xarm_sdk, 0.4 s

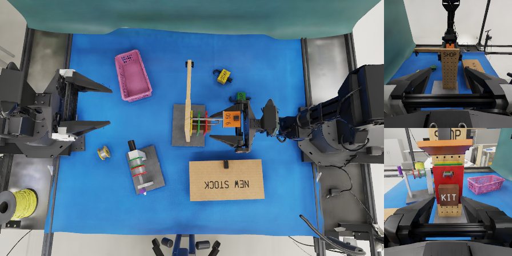R -2 -84 126, -1 100 3, 100 1 -2, 50. L 4 179 291, 2 -100 -6, -100 -2 1, 65. Camera -132 -15 771, 19 0 -98, 2 -100 1
right.set_servo_cartesian([-1.7, -84.2, 126.1, -25.3, -87.8, -64.3])
right.set_gripper_position(652)
left.set_servo_cartesian([3.8, 178.5, 291.4, 172.7, -86.4, -81.3])
left.set_gripper_position(850)

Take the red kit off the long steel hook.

right.set_servo_cartesian([0.9, -72.2, 126.2, -25.3, -88.3, -64.6])
right.set_gripper_position(655)
left.set_servo_cartesian([3.8, 178.4, 291.1, 174.0, -86.4, -82.7])
